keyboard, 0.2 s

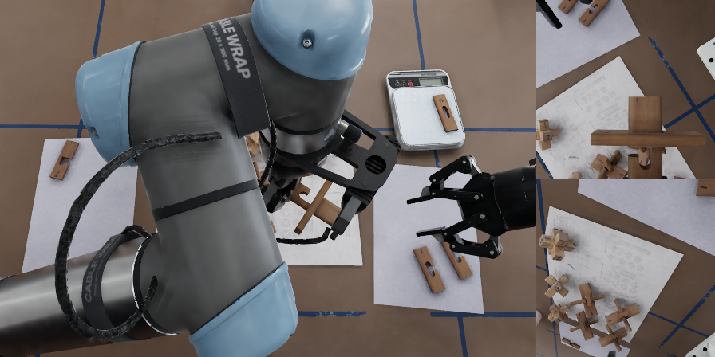R 229 571 150, -67 74 2, 25 25 -94, 46. L 32 510 177, 1 100 -3, -54 -2 -84, 28. Camera 809, 1 94 34, 100 -1 0

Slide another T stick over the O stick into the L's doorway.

R> d29 f32 w4 k10 e16 l10 x1 L> d6 w5 e14 x28
